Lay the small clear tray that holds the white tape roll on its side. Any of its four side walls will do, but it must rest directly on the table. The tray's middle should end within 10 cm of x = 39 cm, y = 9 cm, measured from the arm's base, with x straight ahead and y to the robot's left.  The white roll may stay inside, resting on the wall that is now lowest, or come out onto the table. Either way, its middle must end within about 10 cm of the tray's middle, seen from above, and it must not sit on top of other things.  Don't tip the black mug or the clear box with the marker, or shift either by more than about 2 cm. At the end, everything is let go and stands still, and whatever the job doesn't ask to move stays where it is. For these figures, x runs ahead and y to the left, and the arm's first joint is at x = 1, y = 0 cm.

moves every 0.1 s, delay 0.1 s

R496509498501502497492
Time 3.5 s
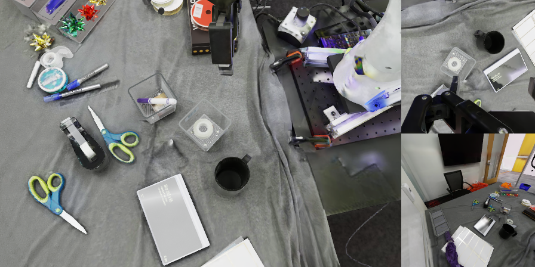C572 R510617320512595472484474405088e619531354

R493518497501505494492
R486530494502508490487
R480539492503511488493
R475539490502511488494
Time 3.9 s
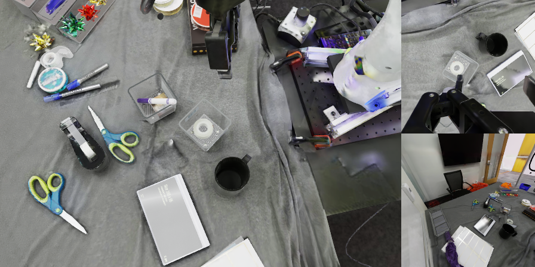C572 R509623320518595473478477405073e613530353

R471540488502512488492
R469540487502512488492
R470538488502512489495
R470539488502512489493
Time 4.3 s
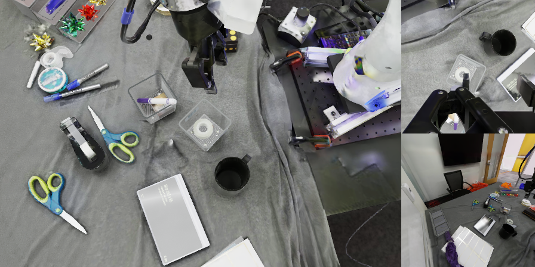C572 R505634319525593474468482407065e600530350

R470540488502512489493
R471539488501511490494
R471541487501511489493
R471542487502512489492
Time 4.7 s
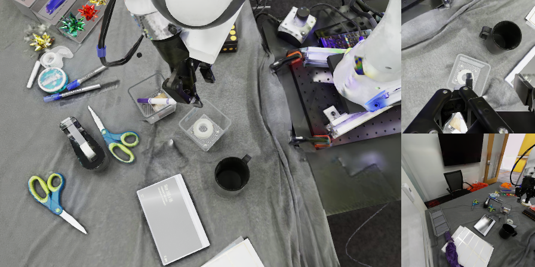C572 R499647317533591473458489410057e584532347

R472541488502512489494
R474543488502512489492
R476544488502512489492
R478542488502512489495
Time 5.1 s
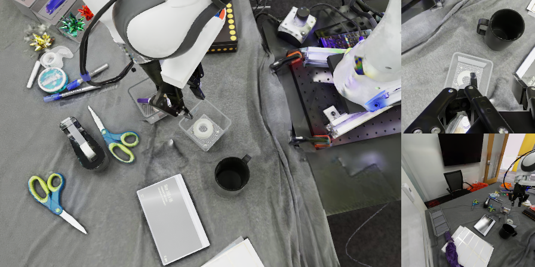C572 R495659315540587472449496414045e569537344

R482541489502512489500
R485538489501512490500
R488533490501511491500
R489526491501509492500
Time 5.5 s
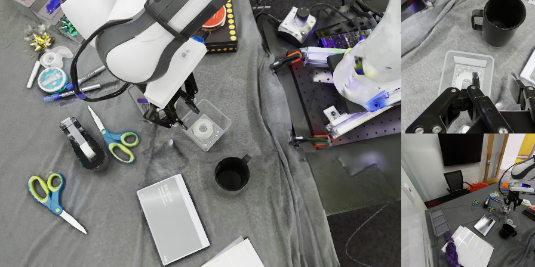C572 R492672313547583471442504419043e557544342

R489519493501508494500
R491514493500507495500
R494510494500507495500
R495508494500506495500
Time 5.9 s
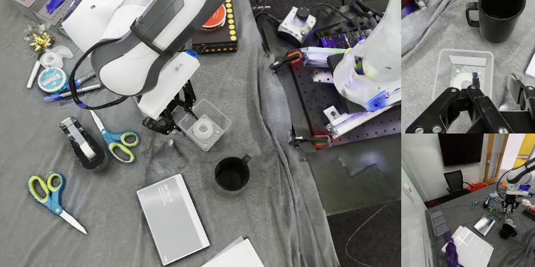C572 R491680311550581469438509422043e551549341

R496506495500506495500
R497505495500506496500
R498505495499506496500
R498504495499505496500
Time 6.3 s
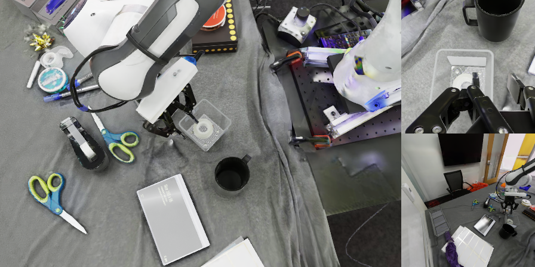C572 R492683311551580469436512424043e548551340

R496501496499505497500
R495499496499504497500
R495497496499504498500
R495496497499504498500
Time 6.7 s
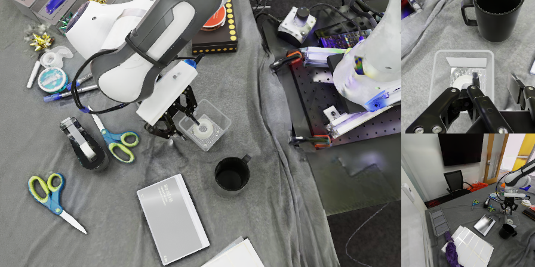C572 R492685311552579468435512425043e547552340

R496495497499503498500
R496495497499503498500
R497496497499503498500
R498497498
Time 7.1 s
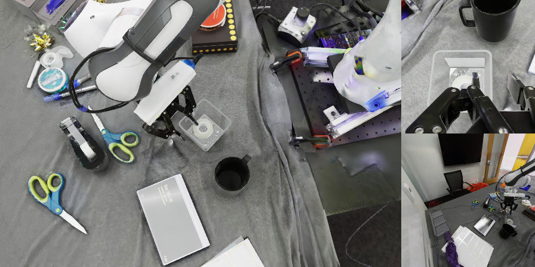C572 R491684310552579467434513426043e547552340

hold
hold
hold
hold
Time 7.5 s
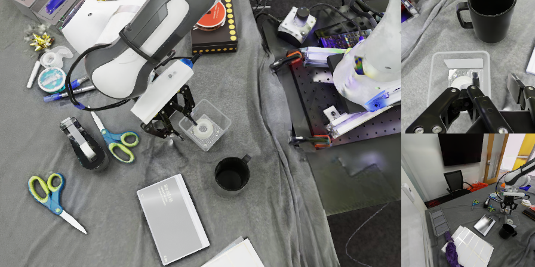C572 R491683310552578466433513427043e547553341

hold
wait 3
R503510499
R505519497
R508527496
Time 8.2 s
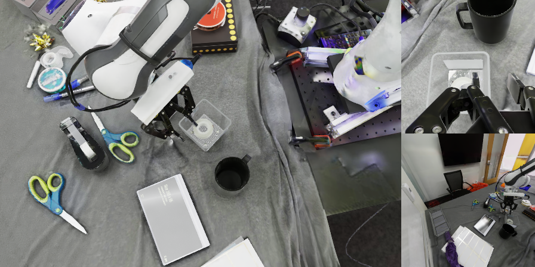C572 R491684310553578466433513427043e546553341

R508531496
R507530497
R506526498
R505520499500499503500
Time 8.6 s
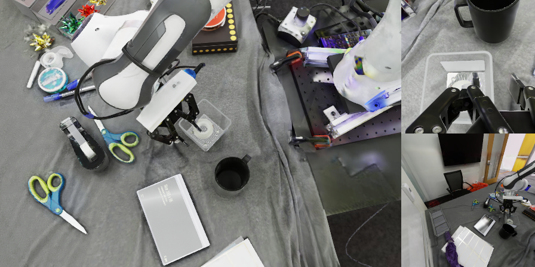C572 R494692308554577465432515428043e543556340

R504516499500499504500
R503514500499499504500
R503514500499499504500
R504514500499498504500
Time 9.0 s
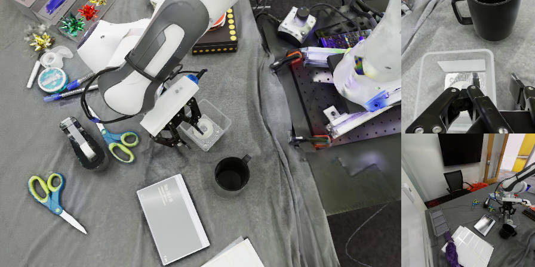C572 R494695308554577465432516429043e542558340

R503513500499498504500
R503511500499498504500
R502509500500498504500
R502507501500498504500
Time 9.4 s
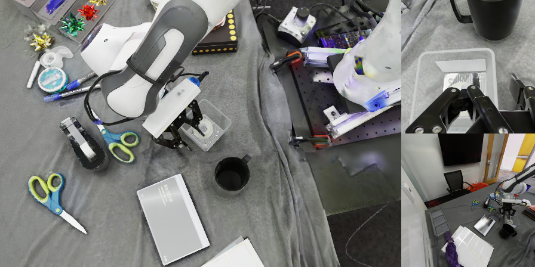C572 R495697307554577465432516429043e542558339

R501506501500498504460
R501506501500498504460
R501506501500498504461
R501506501500498504471
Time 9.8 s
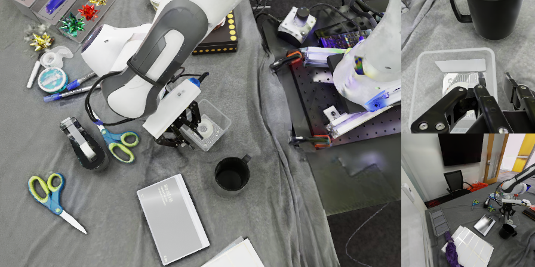C572 R495697307554577465432515429024e541558339

R502504501499498503481
R502502501499499502491
hold
hold
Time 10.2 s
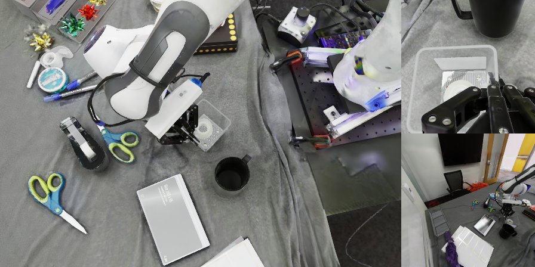C572 R495699308553578465432514428003e542558339

hold
hold
hold
hold
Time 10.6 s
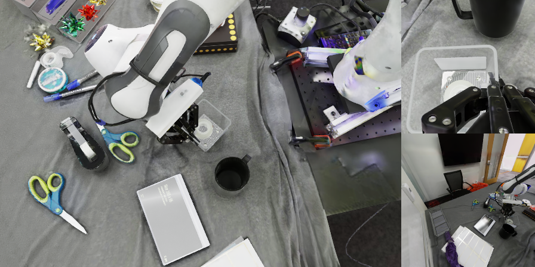C572 R495699308552578465432513428003e542558339

hold
hold
hold
hold
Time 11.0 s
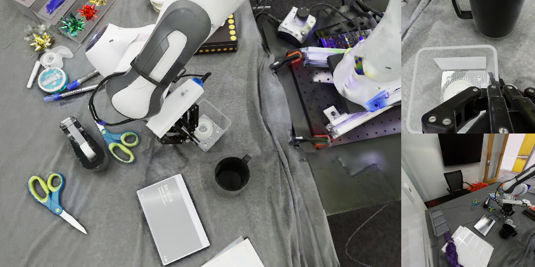C572 R495699308552578465432512428003e542558339

hold
R501489501502500500497
R501477501503501500497
R500473501509505502497
R498470501516509504497
R497473501521512505497
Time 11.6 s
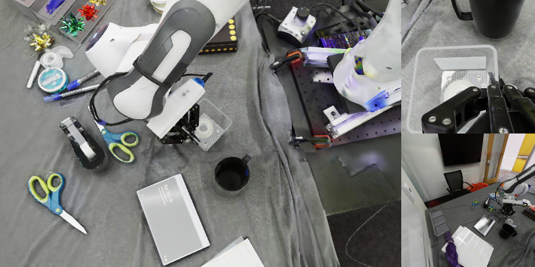C572 R495697307550580466431514429003e544556338

R498476502524513506497
R499480503524513506497
R499484505524514506497
R498486507524514506497
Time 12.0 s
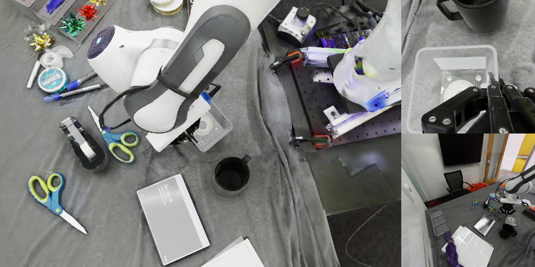C572 R494692307540590480421523443003e552549334

R497488508524515506497
R496489508525515506497
R495490508525515506497
R495491508524515507497
